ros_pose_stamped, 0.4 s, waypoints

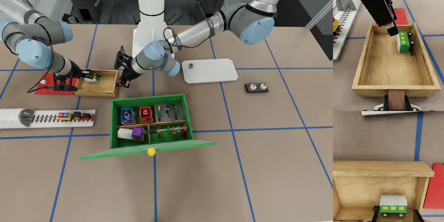R 311 -353 77, -41 3 -91, -6 -100 0, 61. L 321 -185 37, -5 -64 -76, -100 7 0, 27. Camera 804 7 707, -41 7 -91, 6 100 5
right_pose: {position: {x: 0.3112, y: -0.3530, z: 0.0769}, orientation: {x: -0.977, y: 0.030, z: 0.211, w: 0.009}}
right_gripper: {position: 0.0607}
left_pose: {position: {x: 0.3212, y: -0.1845, z: 0.0365}, orientation: {x: 0.639, y: -0.688, z: 0.233, w: 0.252}}
left_gripper: {position: 0.0272}

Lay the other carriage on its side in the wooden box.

right_pose: {position: {x: 0.3426, y: -0.3681, z: 0.0959}, orientation: {x: -0.997, y: 0.028, z: 0.071, w: 0.008}}
right_gripper: {position: 0.0602}
left_pose: {position: {x: 0.3212, y: -0.1845, z: 0.0365}, orientation: {x: 0.640, y: -0.688, z: 0.232, w: 0.251}}
left_gripper: {position: 0.0000}
